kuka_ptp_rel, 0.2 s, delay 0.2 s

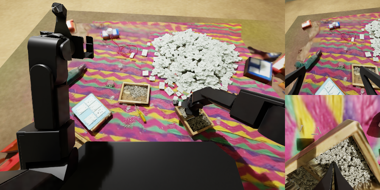R joints -38 26 76 -46 -20 40 36, 501 -240 41, -2 0 -100, 98 -20 -2, 3. L joints 17 -11 1 112 4 -1 -73, 604 266 446, 83 9 -55, 1 -99 -15, 99. Torso joints 329. Base. Camera 219 24 751, 49 1 -87, 0 -100 -1

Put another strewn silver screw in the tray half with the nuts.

R: PTP_REL {A1 -0.26, A2 0.00, A3 0.00, A4 0.00, A5 0.00, A6 0.00, A7 0.00}
R: GRIP(0.0)
L: GRIP(99.3)
